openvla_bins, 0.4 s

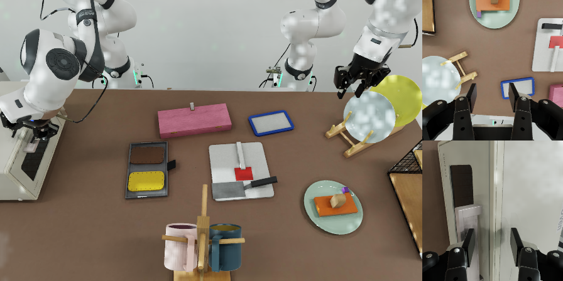R -537 -13 841, -63 46 62, -77 -35 -52, 44. L 388 -131 823, -3 59 80, -99 6 -8, 50. Camera 894, 3 -59 -81

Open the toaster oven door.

146 132 134 128 135 124 128 128 128 128 128 128 128 146
